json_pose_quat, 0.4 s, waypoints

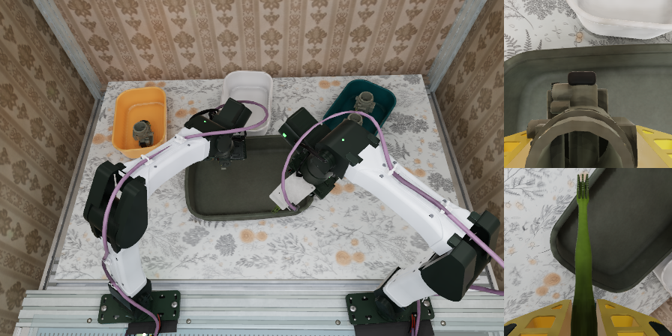R 232 -99 227, 24 16 -96, 66 70 28, 16. L 390 96 120, 47 4 -88, 6 -100 -1, 59. Camera -154 -19 956, 50 4 -86, 1 -100 -5
{"right": {"position": [0.232, -0.099, 0.227], "rotation": [0.085, 0.371, 0.917, 0.120], "gripper": 0.016}, "left": {"position": [0.390, 0.096, 0.120], "rotation": [0.012, -0.970, -0.029, -0.240], "gripper": 0.059}}

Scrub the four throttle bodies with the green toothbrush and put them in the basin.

{"right": {"position": [0.234, -0.098, 0.227], "rotation": [0.086, 0.371, 0.916, 0.123], "gripper": 0.000}, "left": {"position": [0.391, 0.096, 0.123], "rotation": [0.008, -0.969, -0.030, -0.247], "gripper": 0.018}}
